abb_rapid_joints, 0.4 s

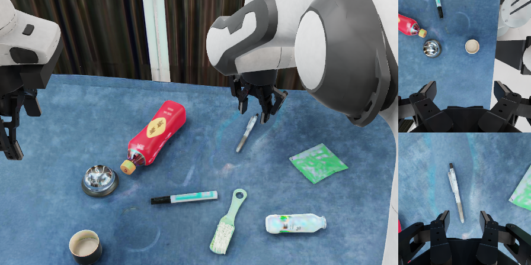R joints 8 31 5 -106 -3 136 1, 624 -111 100, -1 1 -100, -53 -85 0, 46. L joints 1 -40 1 -153 0 112 45, 330 260 314, -1 0 -100, -100 -3 1, 85. Camera -114 -40 815, 68 5 -73, 7 -100 0
T_ROB_R: MoveAbsJ [8.4,30.5,4.5,-106.3,-2.5,136.1,1.1], vmax, fine, tool0;
T_ROB_R: g_MoveTo 45.9;
T_ROB_L: MoveAbsJ [0.8,-40.3,0.8,-152.8,0.5,112.0,44.6], vmax, fine, tool0;
T_ROB_L: g_MoveTo 84.9;

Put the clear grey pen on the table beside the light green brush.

T_ROB_R: MoveAbsJ [8.3,38.0,5.0,-101.0,-4.6,138.6,-5.0], vmax, fine, tool0;
